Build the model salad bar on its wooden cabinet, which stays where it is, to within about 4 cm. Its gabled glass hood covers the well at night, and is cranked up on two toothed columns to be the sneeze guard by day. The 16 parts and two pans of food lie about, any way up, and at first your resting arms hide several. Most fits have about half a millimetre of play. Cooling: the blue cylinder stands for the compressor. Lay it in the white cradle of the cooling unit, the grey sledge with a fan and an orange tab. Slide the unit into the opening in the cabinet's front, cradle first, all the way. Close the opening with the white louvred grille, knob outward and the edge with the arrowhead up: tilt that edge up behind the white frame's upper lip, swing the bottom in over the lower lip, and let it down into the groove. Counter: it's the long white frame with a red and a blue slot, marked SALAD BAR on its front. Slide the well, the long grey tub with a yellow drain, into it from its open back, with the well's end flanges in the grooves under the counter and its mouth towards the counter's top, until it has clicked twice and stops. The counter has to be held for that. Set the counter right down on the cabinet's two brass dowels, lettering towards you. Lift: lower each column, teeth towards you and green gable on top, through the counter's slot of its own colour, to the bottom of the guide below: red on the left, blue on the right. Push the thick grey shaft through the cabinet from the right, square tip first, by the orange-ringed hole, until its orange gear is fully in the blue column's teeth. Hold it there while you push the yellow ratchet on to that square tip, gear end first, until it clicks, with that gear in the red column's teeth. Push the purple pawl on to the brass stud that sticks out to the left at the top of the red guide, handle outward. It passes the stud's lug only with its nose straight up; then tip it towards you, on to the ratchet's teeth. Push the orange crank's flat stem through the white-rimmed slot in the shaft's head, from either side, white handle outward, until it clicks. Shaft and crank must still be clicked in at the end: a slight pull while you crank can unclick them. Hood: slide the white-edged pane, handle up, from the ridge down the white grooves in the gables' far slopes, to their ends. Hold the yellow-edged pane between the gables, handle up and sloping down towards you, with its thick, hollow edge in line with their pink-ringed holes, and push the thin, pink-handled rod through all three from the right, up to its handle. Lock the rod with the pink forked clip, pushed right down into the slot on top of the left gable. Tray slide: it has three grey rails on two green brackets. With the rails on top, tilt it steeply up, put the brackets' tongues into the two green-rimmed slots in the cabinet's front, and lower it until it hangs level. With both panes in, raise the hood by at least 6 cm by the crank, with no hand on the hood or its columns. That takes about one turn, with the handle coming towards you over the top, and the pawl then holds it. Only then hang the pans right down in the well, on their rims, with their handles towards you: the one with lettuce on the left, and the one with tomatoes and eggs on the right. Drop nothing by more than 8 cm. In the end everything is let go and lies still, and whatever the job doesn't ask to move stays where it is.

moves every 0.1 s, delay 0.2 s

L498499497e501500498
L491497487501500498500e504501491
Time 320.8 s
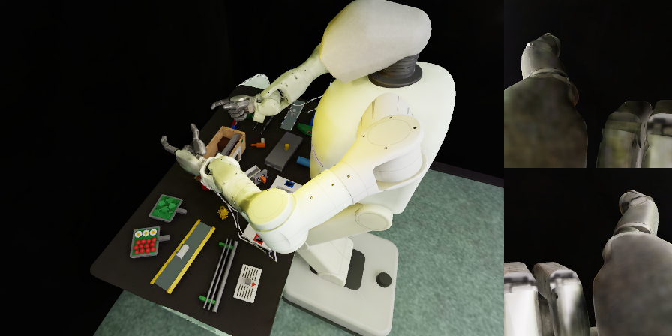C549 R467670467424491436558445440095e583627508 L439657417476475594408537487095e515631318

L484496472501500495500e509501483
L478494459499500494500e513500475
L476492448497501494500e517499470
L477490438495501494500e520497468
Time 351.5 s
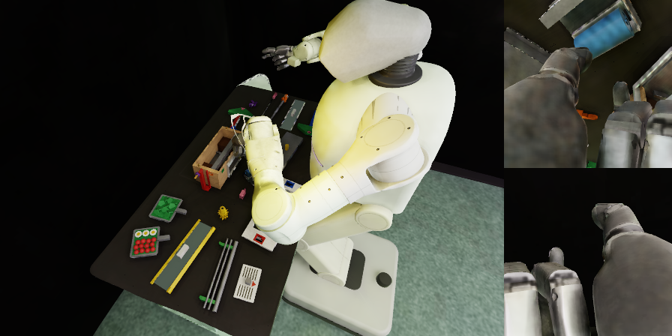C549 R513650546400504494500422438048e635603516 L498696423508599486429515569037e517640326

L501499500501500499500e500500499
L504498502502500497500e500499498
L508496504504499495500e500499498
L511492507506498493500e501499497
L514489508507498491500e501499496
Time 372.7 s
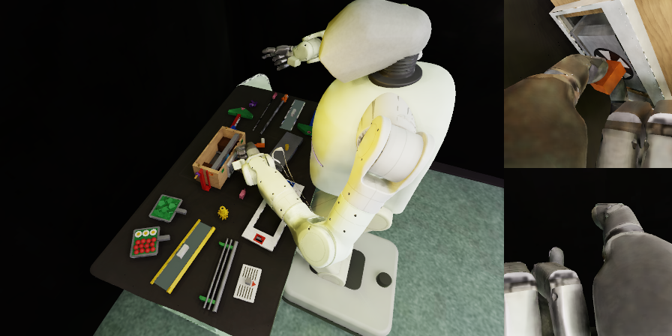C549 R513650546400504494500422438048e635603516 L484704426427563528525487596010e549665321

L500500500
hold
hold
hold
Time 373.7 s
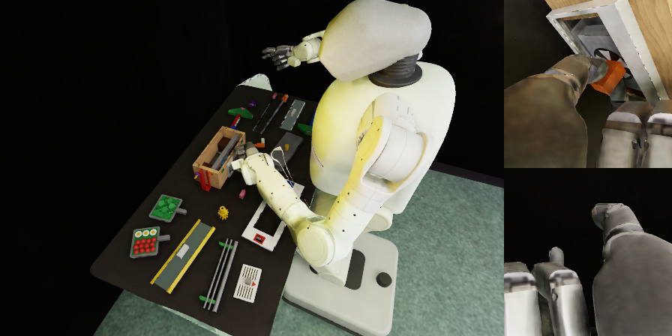C549 R513650546400504494500422438048e635603516 L484704427427563527525487596010e548665322

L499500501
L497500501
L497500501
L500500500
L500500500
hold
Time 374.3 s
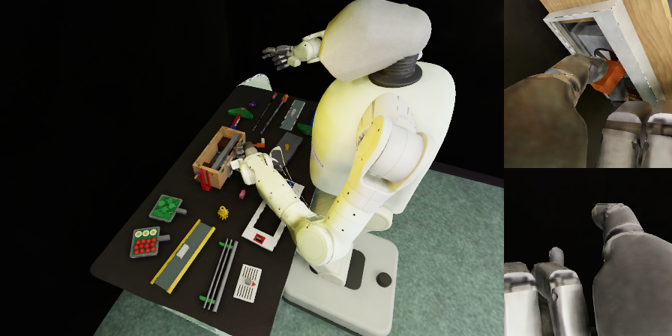C549 R513650546400504494500422438048e635603516 L483705427427563527525487596010e548665323

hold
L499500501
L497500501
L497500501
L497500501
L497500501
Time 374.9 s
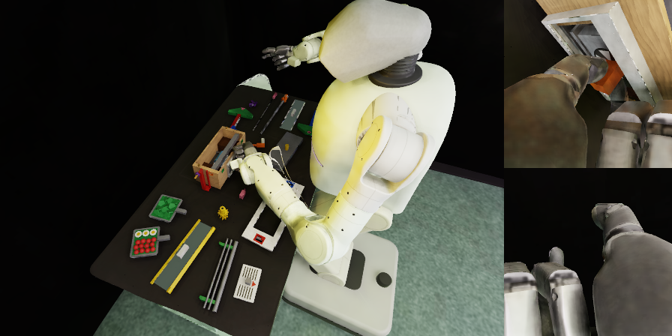C549 R513650546400504494500422438048e635603516 L482705427427563527525487596010e547665323

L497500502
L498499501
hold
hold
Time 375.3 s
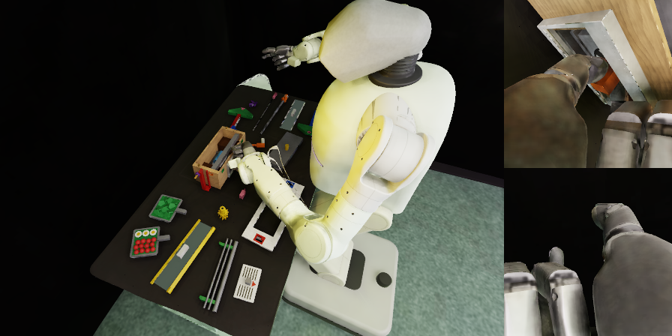C549 R513650546400504494500422438048e635603516 L481705428427563527525487596010e547665324

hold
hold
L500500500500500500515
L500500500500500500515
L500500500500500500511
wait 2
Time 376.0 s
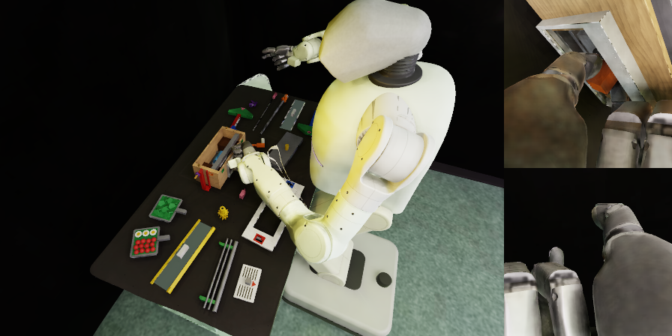C549 R513650546400504494500422438048e635603516 L481704428427563527525487596019e547665324

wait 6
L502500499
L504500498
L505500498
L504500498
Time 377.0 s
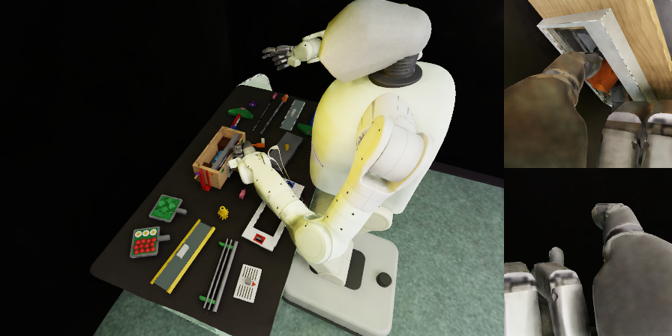C549 R513650546400504494500422438048e635603516 L481704428427563527525487596020e547665324

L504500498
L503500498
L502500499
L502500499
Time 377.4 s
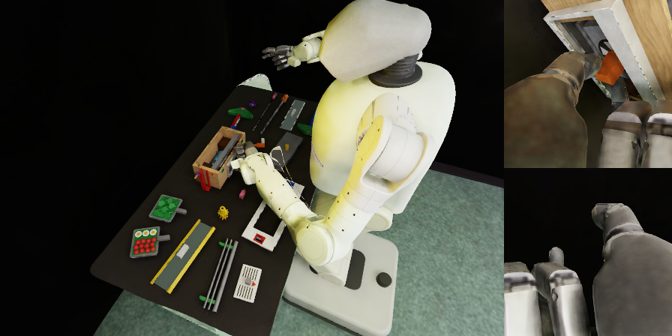C549 R513650546400504494500422438048e635603516 L483704427427563527525487596020e548665322

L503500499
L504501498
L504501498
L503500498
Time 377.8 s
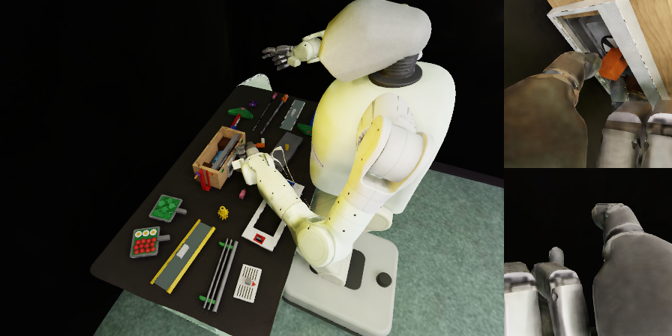C549 R513650546400504494500422438048e635603516 L484704427427563527525487596020e549665322

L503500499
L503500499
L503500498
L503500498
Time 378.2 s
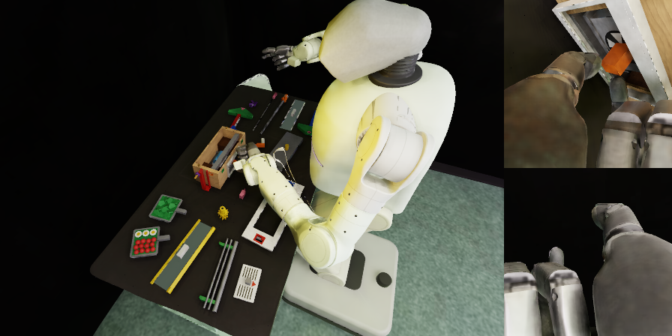C549 R513650546400504494500422438048e635603516 L486704426427563527525487596020e549665321

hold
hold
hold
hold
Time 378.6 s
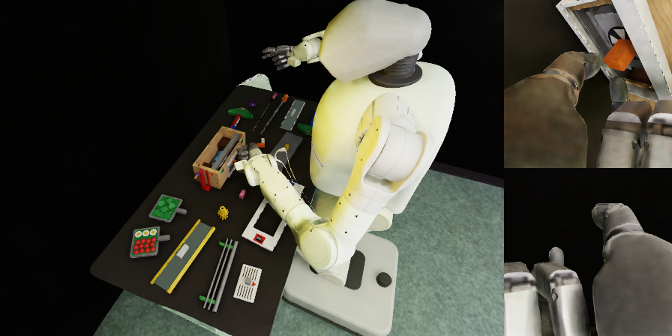C549 R513650546400504494500422438048e635603516 L487704426427563527525487596020e550665320

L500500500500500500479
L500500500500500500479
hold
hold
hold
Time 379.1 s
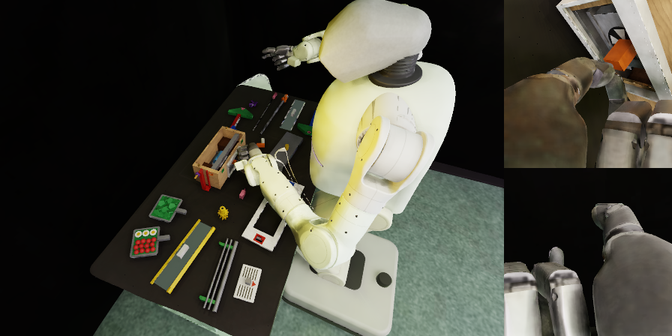C549 R513650546400504494500422438048e635603516 L487704426427563527525487596000e550665320

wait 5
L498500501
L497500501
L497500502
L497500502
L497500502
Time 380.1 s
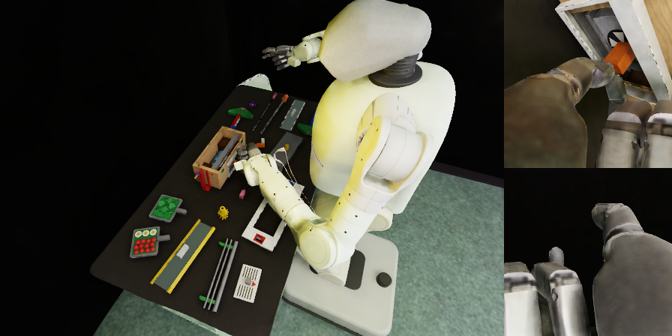C549 R513650546400504494500422438048e635603516 L486704426427563527525487596000e550665320

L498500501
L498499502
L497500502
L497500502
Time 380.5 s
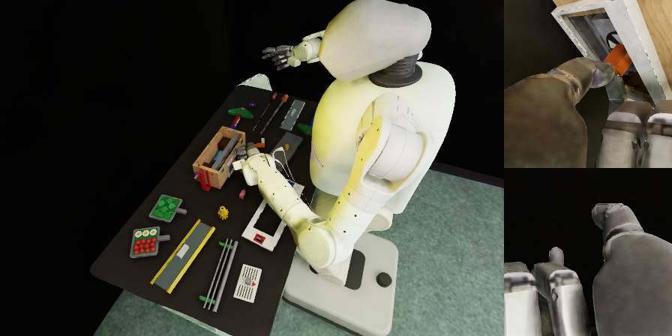C549 R513650546400504494500422438048e635603516 L485704426427563527525487596000e549665321

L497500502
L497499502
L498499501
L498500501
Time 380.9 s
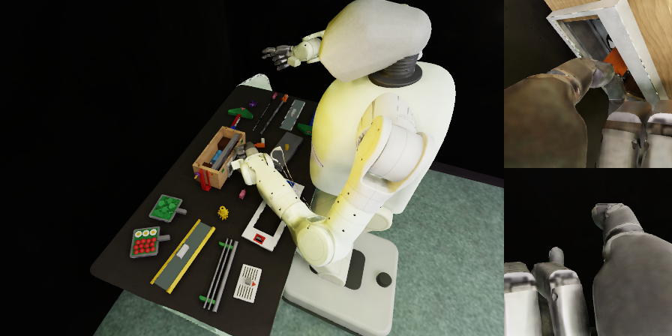C549 R513650546400504494500422438048e635603516 L483704427427563527525487596000e548665322

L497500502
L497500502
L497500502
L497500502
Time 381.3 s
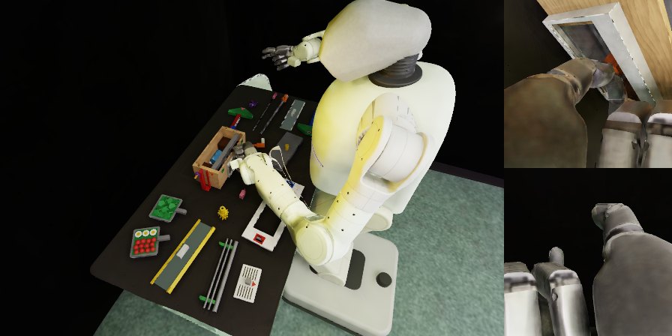C549 R513650546400504494500422438048e635603516 L482704427427563527525487596000e548665323

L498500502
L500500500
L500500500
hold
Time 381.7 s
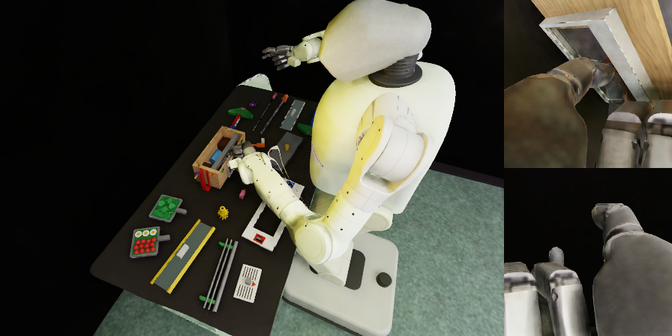C549 R513650546400504494500422438048e635603516 L481705428427563527525487596000e547665324

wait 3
L504500499
L508500497
L509501496
L508501496
L507500496
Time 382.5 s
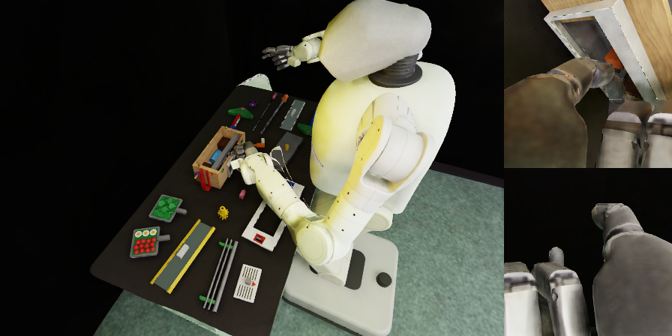C549 R513650546400504494500422438048e635603516 L483704427427563527525487596000e548665322

L506500497
L506501497
L505501498
L504501498500500500514
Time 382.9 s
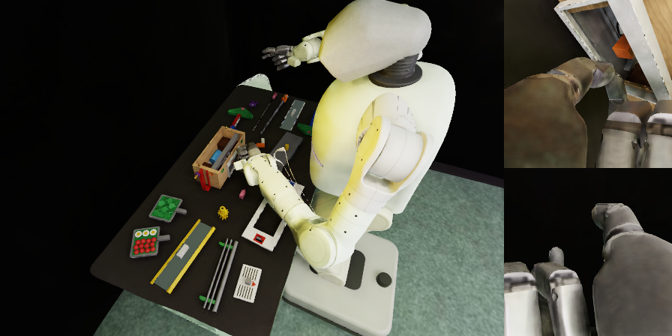C549 R513650546400504494500422438048e635603516 L486704426427563527525487596000e550665320

L504500498500500500508
L504500498500500500505
L504501498
L504501498
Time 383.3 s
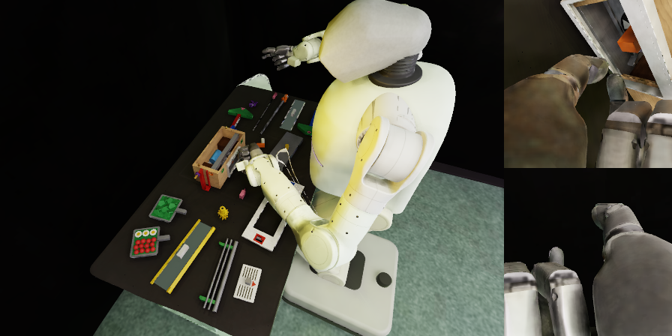C549 R513650546400504494500422438048e635603516 L488704425427563527525487596008e551665319

L504500498
L504500498
L504501498
L503501498
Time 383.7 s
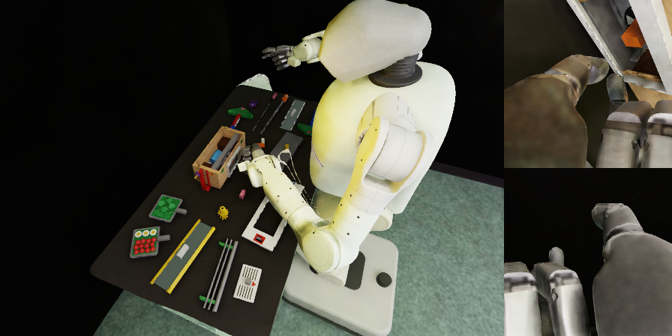C549 R513650546400504494500422438048e635603516 L489704425427563528525487596007e552665318

L503501498
L504500498
L504500498
L503501499
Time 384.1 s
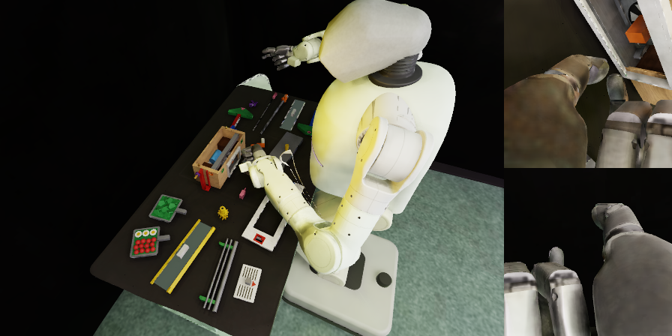C549 R513650546400504494500422438048e635603516 L491704424427563528525487596007e552665317

L502501499500500500526
L501500499500500500526
L500500500499500500514
hold
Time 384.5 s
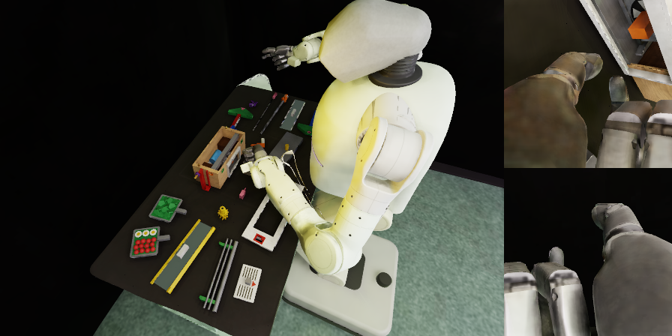C549 R513650546400504494500422438048e635603516 L492704424427563528525487596023e553665317

hold
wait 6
L500499496501498499500e504500498
L497496485502491498500e514501493
L494493469503483498500e526501487
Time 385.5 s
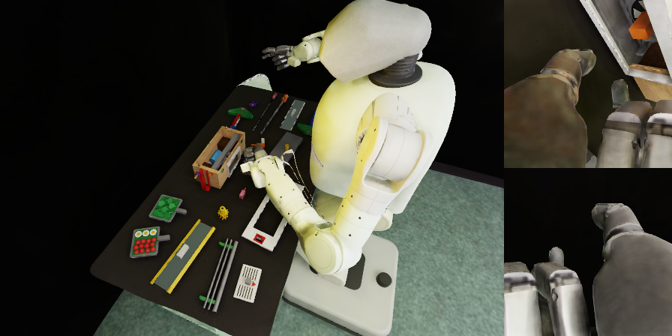C549 R513650546400504494500422438048e635603516 L492704423427563527524487596030e554665316

L493491453503476498500e536500482
L493490440502472497500e541496480
L495488431500471498500e543492479
L498487428499472499500e542489480
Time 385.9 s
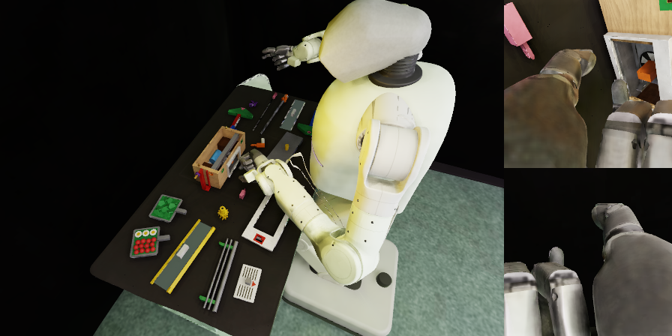C549 R513650546400504494500422438048e635603516 L489700408424564508495483598030e565664311

L501487433498475500500e536487482
L503488446497481501500e527487486
L503493468498489500500e516491491
L502498488499496500500e506497497
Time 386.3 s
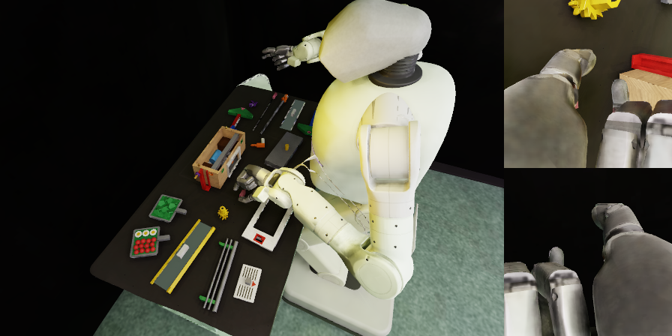C549 R513650546400504494500422438048e635603516 L488695379427565477458485589030e581661303

L501500498
hold
hold
hold
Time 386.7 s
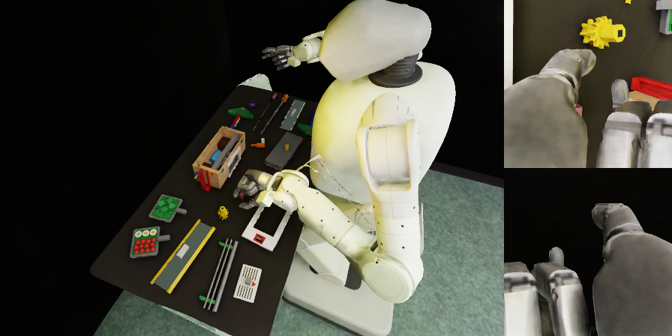C549 R513650546400504494500422438048e635603516 L488694373429564471452486587030e584659302

L498503490500495500500e505500502
L495512463499482501500e517502507
L498523430497467501500e532502513
L512529406493458501500e541500519
L529527399488457502500e542497520
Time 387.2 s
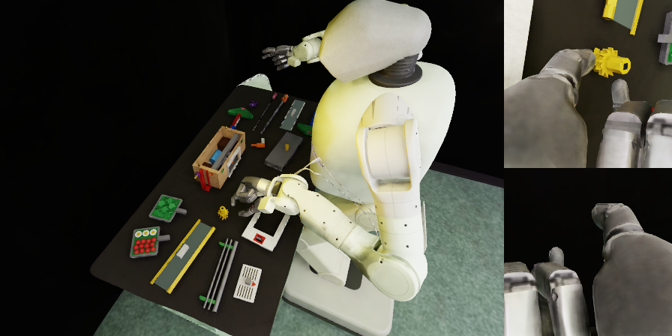C549 R513650546400504494500422438048e635603516 L487697362435563457436486576030e589659304

L538521412486464501500e536495518
L530512444490478500500e523496512
L514504479497491500500e509498505
L503501496
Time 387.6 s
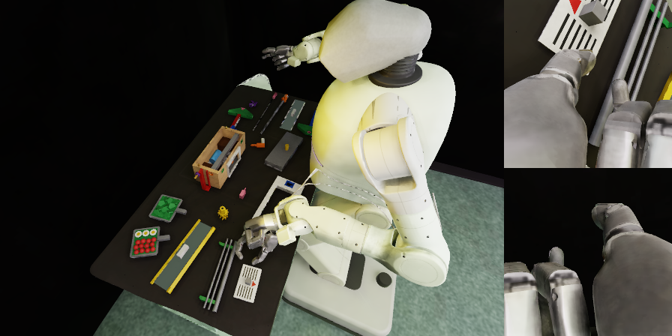C549 R513650546400504494500422438048e635603516 L498707324469551420406493532030e604658311

hold
hold
hold
hold
